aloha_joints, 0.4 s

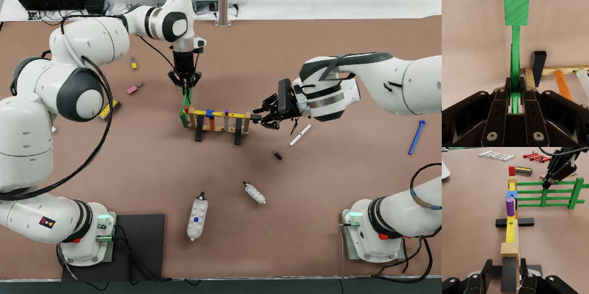R joints 17 7 23 -142 105 146 -140, 364 -108 157, 6 79 -61, 99 -10 -3, 40. L joints -23 46 -11 -75 -6 94 -24, 500 167 119, -50 2 -87, -11 -99 4, 15. Camera -85 30 1055, 34 0 -94, -1 -100 0
[-0.402, 0.807, -0.192, -1.305, -0.097, 1.647, -0.418, 0.17, 0.293, 0.115, 0.399, -2.485, 1.836, 2.545, -2.450, 0.45]

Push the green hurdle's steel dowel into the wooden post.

[-0.412, 0.825, -0.184, -1.279, -0.072, 1.622, -0.438, 0.00, 0.299, 0.130, 0.403, -2.481, 1.840, 2.596, -2.492, 0.00]
